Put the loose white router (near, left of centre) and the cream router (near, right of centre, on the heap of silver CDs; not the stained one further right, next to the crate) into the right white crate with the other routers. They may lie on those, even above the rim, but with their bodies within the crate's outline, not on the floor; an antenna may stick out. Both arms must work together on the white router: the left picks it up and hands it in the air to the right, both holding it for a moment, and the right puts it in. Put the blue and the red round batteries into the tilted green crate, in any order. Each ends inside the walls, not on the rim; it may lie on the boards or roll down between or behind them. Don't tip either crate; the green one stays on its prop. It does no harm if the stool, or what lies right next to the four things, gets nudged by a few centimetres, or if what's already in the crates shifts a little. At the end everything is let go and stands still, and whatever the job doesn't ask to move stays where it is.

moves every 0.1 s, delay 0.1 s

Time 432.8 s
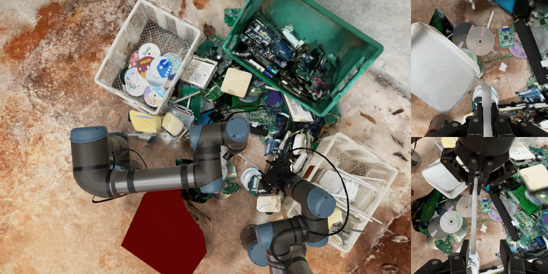C588 R551765236463588530560498580044 L526785250505597478564514576012

R484500501
R496500500
hold
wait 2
R499504502
R497507503
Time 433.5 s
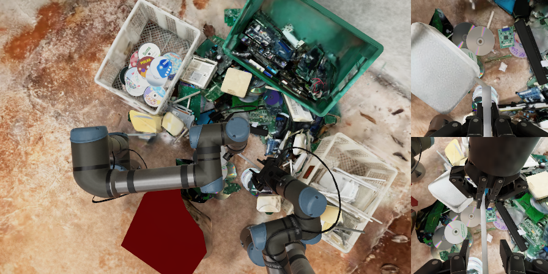C588 R544765237460587531561500579044 L526785250505597478564514576012

R496510504
R495510504
R496510504
R495510504
R496510504
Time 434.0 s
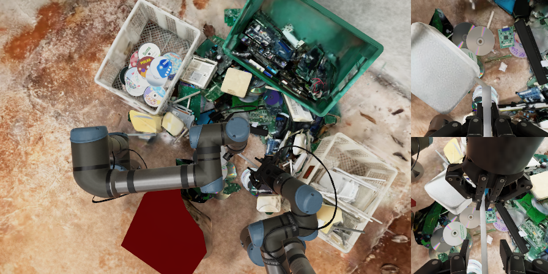C588 R543769238460586531561500579044 L526785250505597478564514576012

R495509503
R497506502
R497506502
R498506503
R497507503
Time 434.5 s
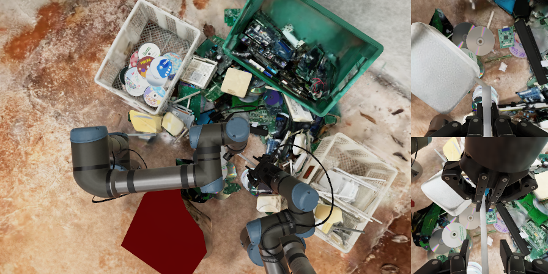C588 R541772239460586531561500579044 L526785250505597478564514576012

R497506502
R497506502
R497506502
R498505502
R498504502
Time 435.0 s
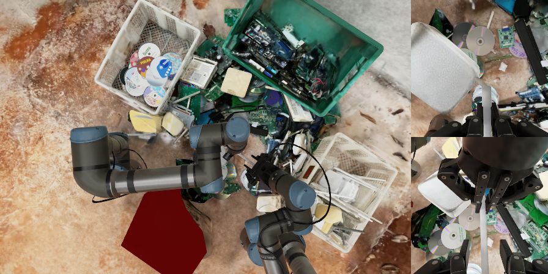C588 R540775240460586531561500579044 L526785250505597478564514576012

R498504502
R498504501
R498504501
R499503501
R499503501
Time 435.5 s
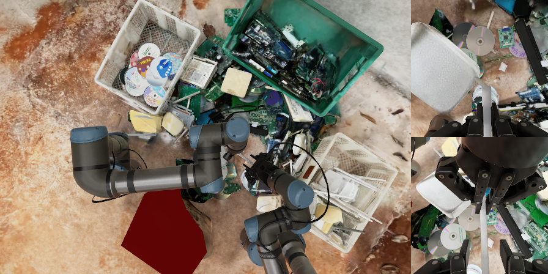C588 R540776241460587531561500579044 L526785250505597478564514576012

R499503501
R498503501
R498503501
R498503501
R499503502
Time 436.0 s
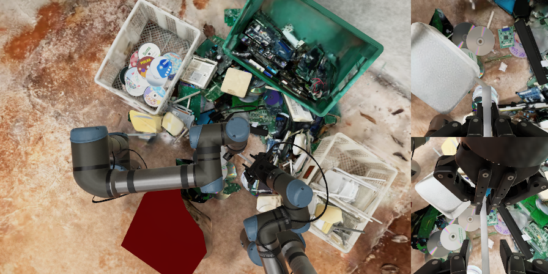C588 R539777241460586531561500579044 L526785250505597478564514576012

R499503502
R499503501
R500501500500500500460
R500500500500500500460
R500499500500500500460
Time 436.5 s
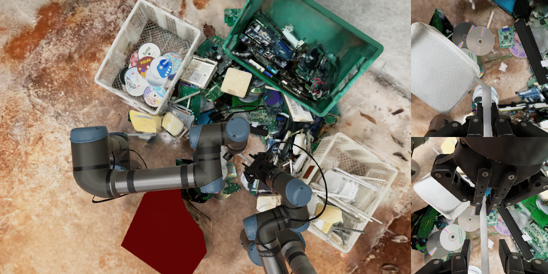C588 R539778241460587531561500579033 L526785250505597478564514576012

R500499500500500500476
R500499500500500500490
R500499500500500500490
R500499500500500500490
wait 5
L500500500500500500532
L500500500500500500532
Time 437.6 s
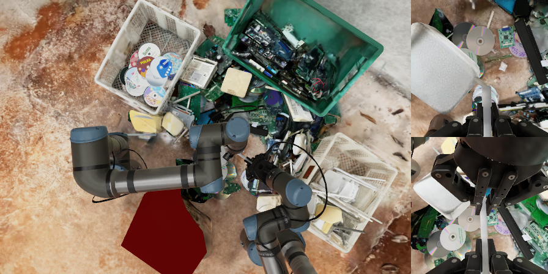C588 R539778241461587531561500579010 L526784250505597478564514576012

L500500500500500500532
L500500500500500500523
L500488502500500500511
L499477505
L494460510
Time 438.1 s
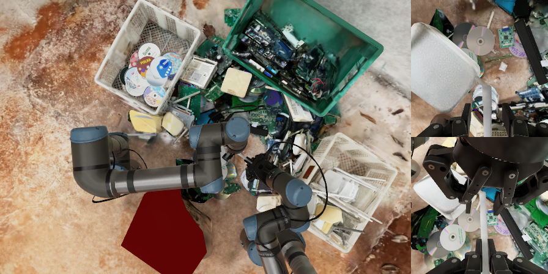C588 R539778241460587531561500579010 L526782251505597478564514576044

L489452513
L476449515
L466454516
L458458516
L459458516
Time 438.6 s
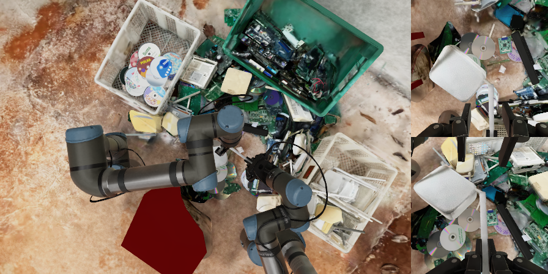C588 R539778241460587531561500579010 L517762257504597478564514576044

L466466513
L472473510
L485485505
L493493502
hold
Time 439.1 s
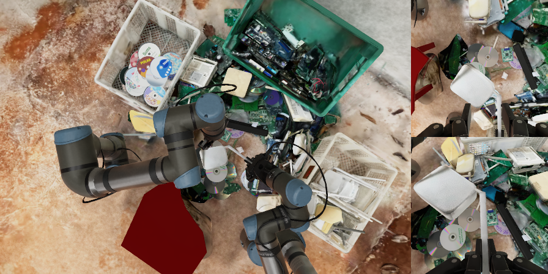C588 R539778241460587531561500579010 L504750262504597478564514576044

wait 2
R502501501
R508501504499499499490
R518502509
R529502514498498497490
R539503518498498497490
R549504520497497496490
